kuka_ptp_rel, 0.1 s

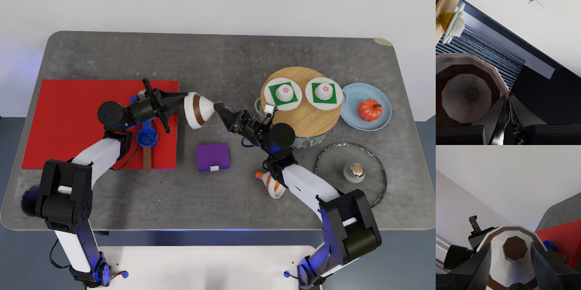R joints 23 97 49 56 -31 58, 410 -35 263, 60 80 9, 50 -28 -82, 36. L joints -12 112 64 70 60 -141, 437 60 273, 29 -94 17, 49 30 82, 3. Camera -1 -3 993, 38 -3 -92, -1 -100 3

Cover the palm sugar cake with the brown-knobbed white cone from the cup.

R: PTP_REL {A1 -0.05, A2 0.00, A3 0.03, A4 -0.01, A5 -0.14, A6 0.03}
R: GRIP(7.8)
L: PTP_REL {A1 0.00, A2 0.00, A3 0.00, A4 -0.05, A5 0.02, A6 0.04}
L: GRIP(0.0)
